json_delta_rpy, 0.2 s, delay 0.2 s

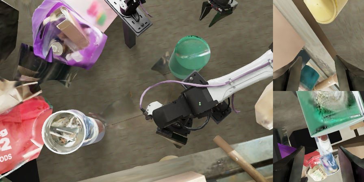R -281 -12 252, 59 24 -77, 2 95 32, 53. L 191 270 448, 44 26 -86, -77 -38 -51, 54. Camera 288 155 1320, -10 -12 -99, -76 65 0

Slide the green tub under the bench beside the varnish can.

{"right": {"position": {"x": -0.2, "y": -0.3, "z": -0.1}}, "left": {"position": {"x": -1.8, "y": 0.4, "z": 3.8}, "rotation": {"roll": -0.3, "pitch": -0.7, "yaw": 0.3}, "grip": 0.61}}
